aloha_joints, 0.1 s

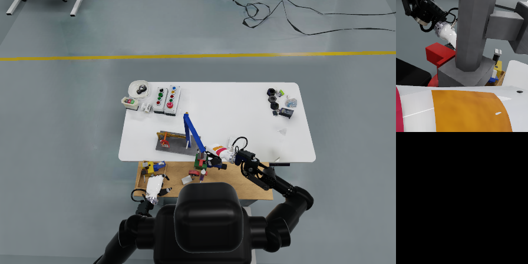R joints 35 -30 46 112 -74 21 -25, 331 -1 221, -39 84 -37, 88 46 13, 20, tips -70 114 181, -80 164 200, -69 120 144, -87 119 134, -108 124 126. L joints 36 26 -62 -124 135 8 28, 244 172 62, 19 -73 -66, 95 31 -7, 42, tips -1 136 172, 3 201 183, 17 144 132, 32 153 122, 53 161 116. Camera -15 8 1237, 44 1 -90, 1 -100 -1
[0.630, 0.450, -1.074, -2.164, 2.363, 0.136, 0.496, 0.45, -0.001, 0.136, 0.172, 0.003, 0.201, 0.183, 0.017, 0.144, 0.132, 0.032, 0.153, 0.122, 0.053, 0.161, 0.116, 0.619, -0.522, 0.801, 1.956, -1.295, 0.359, -0.436, 0.21, -0.070, 0.114, 0.181, -0.080, 0.164, 0.200, -0.069, 0.120, 0.144, -0.087, 0.119, 0.134, -0.108, 0.124, 0.126]

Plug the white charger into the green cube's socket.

[0.597, 0.406, -1.056, -2.155, 2.372, 0.097, 0.502, 0.52, -0.001, 0.137, 0.172, 0.003, 0.201, 0.183, 0.017, 0.144, 0.132, 0.032, 0.153, 0.122, 0.053, 0.161, 0.116, 0.619, -0.522, 0.801, 1.956, -1.295, 0.359, -0.436, 0.04, -0.070, 0.114, 0.181, -0.080, 0.164, 0.200, -0.069, 0.120, 0.144, -0.087, 0.119, 0.134, -0.108, 0.124, 0.126]
